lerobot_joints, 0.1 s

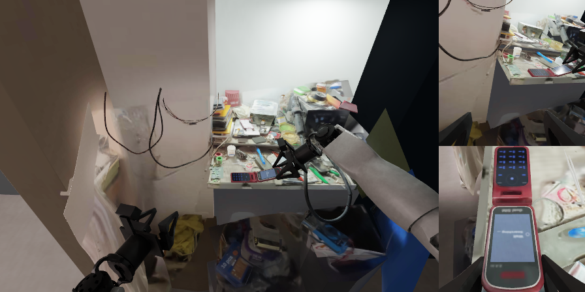R joints -56 -32 49 59 -9 -11 79, 746 -146 35, 1 69 -73, 100 1 3, 52. L joints -18 8 8 -130 20 32 17, 506 208 104, 93 -37 -10, -34 -92 20, 69. Torso joints -450. Base. Camera 153 60 574, 81 1 -58, 1 -100 0
{"right_j1.pos": -55.9, "right_j2.pos": -32.0, "right_j3.pos": 49.5, "right_j4.pos": 59.2, "right_j5.pos": -8.8, "right_j6.pos": -11.2, "right_j7.pos": 78.7, "right_grip.pos": 58, "left_j1.pos": -17.8, "left_j2.pos": 7.9, "left_j3.pos": 7.5, "left_j4.pos": -130.3, "left_j5.pos": 20.5, "left_j6.pos": 32.3, "left_j7.pos": 17.0, "left_grip.pos": 77, "t1.pos": -450.0, "forward.pos": 0.0, "left.pos": 0.0, "turn_left.pos": 0.0}

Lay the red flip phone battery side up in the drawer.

{"right_j1.pos": -56.1, "right_j2.pos": -32.6, "right_j3.pos": 49.9, "right_j4.pos": 59.9, "right_j5.pos": -11.2, "right_j6.pos": -11.5, "right_j7.pos": 78.6, "right_grip.pos": 46, "left_j1.pos": -14.5, "left_j2.pos": 8.3, "left_j3.pos": 7.9, "left_j4.pos": -129.5, "left_j5.pos": 24.4, "left_j6.pos": 33.1, "left_j7.pos": 20.9, "left_grip.pos": 76, "t1.pos": -450.0, "forward.pos": 0.0, "left.pos": 0.0, "turn_left.pos": 0.0}
